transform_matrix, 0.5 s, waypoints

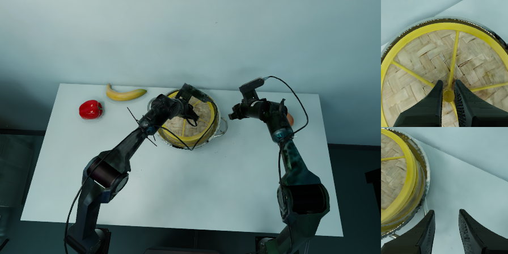R 477 -189 162, 46 27 -84, 49 -87 -1, 30. L 475 5 134, 42 -24 -88, -52 -86 -1, 13. Camera 52 -27 982, 38 2 -92, 5 -100 0
right matrix: 0.739 0.490 0.463 0.477 0.406 -0.872 0.274 -0.189 0.538 -0.014 -0.843 0.162; gripper: 0.030
left matrix: 0.748 -0.517 0.416 0.475 -0.459 -0.856 -0.239 0.005 0.479 -0.012 -0.878 0.134; gripper: 0.013

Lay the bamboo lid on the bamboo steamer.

right matrix: 0.739 0.490 0.463 0.477 0.407 -0.872 0.274 -0.188 0.538 -0.014 -0.843 0.162
left matrix: 0.745 -0.517 0.423 0.477 -0.456 -0.856 -0.243 0.004 0.487 -0.012 -0.873 0.133; gripper: 0.026
